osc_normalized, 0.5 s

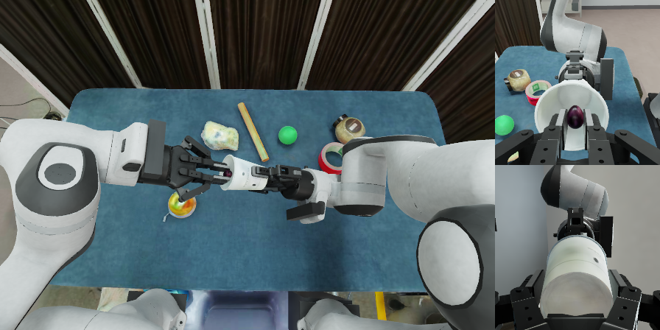R 325 -1 327, -6 86 50, 4 -50 86, 60. L 317 58 360, 8 -86 -50, -100 -9 -1, 16. Camera 141 -8 871, 36 2 -93, 6 -100 0

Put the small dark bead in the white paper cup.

[-0.006, 0.001, 0.003, -0.008, -0.001, 0.010, -0.40, -0.001, -0.024, -0.011, -0.003, 0.008, -0.003, 0.32]
